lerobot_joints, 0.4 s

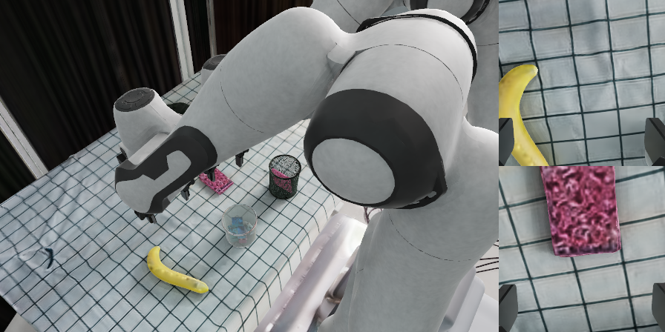R joints 13 29 21 -114 -5 140 1, 494 108 86, -8 9 -99, -17 -98 -8, 85. L joints 22 2 -14 -140 0 141 -32, 477 312 153, 0 0 -100, -9 -100 0, 85. Camera 18 548 880, 42 -48 -77, -75 -66 -1
{"right_j1.pos": 13.2, "right_j2.pos": 29.0, "right_j3.pos": 21.5, "right_j4.pos": -113.6, "right_j5.pos": -4.9, "right_j6.pos": 140.1, "right_j7.pos": 1.0, "right_grip.pos": 100, "left_j1.pos": 22.1, "left_j2.pos": 1.7, "left_j3.pos": -14.3, "left_j4.pos": -139.9, "left_j5.pos": 0.1, "left_j6.pos": 141.3, "left_j7.pos": -32.3, "left_grip.pos": 100}

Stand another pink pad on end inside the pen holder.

{"right_j1.pos": 20.7, "right_j2.pos": 36.5, "right_j3.pos": 14.9, "right_j4.pos": -111.2, "right_j5.pos": -15.8, "right_j6.pos": 145.4, "right_j7.pos": 4.6, "right_grip.pos": 100, "left_j1.pos": 22.1, "left_j2.pos": 1.7, "left_j3.pos": -14.3, "left_j4.pos": -139.9, "left_j5.pos": 0.1, "left_j6.pos": 141.3, "left_j7.pos": -32.3, "left_grip.pos": 100}
